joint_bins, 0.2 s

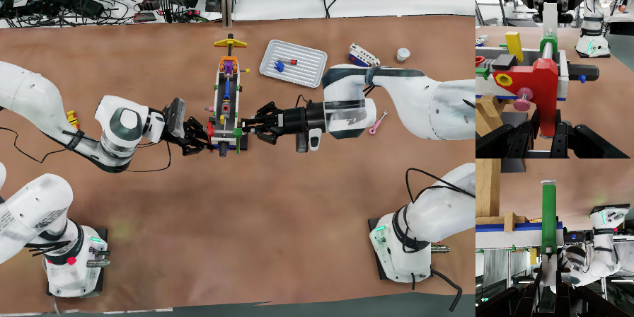R joints 34 -13 16 -152 128 132 35, 272 -33 301, 8 96 -27, -100 8 2, 21. L joints 45 62 -88 -156 -37 190 108, 280 80 185, -11 -86 -50, -99 9 6, 24. Camera -271 20 1221, 43 -2 -90, -4 -100 0

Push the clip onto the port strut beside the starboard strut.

128 128 128 128 128 128 128 0 128 128 128 128 128 128 128 0
